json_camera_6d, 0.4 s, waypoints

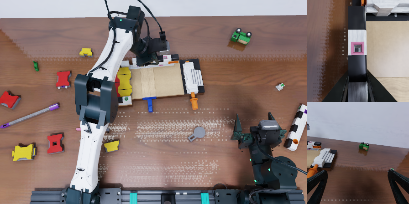R 300 45 648, 2 -89 45, 99 -6 -15, 91. L 9 -164 848, 52 25 81, 9 93 -35, 22. Camera 794, -2 -35 -93
{"right": {"position": [0.300, 0.045, 0.648], "rotation": [-0.164, -0.449, -0.879, 0.986, -0.058, -0.154], "gripper": 0.091}, "left": {"position": [0.009, -0.164, 0.848], "rotation": [0.848, -0.259, -0.463, 0.094, 0.932, -0.350], "gripper": 0.022}}

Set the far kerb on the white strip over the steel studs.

{"right": {"position": [0.300, 0.045, 0.648], "rotation": [-0.164, -0.448, -0.879, 0.986, -0.058, -0.154], "gripper": 0.091}, "left": {"position": [0.009, -0.161, 0.853], "rotation": [0.851, -0.261, -0.457, 0.098, 0.932, -0.350], "gripper": 0.011}}
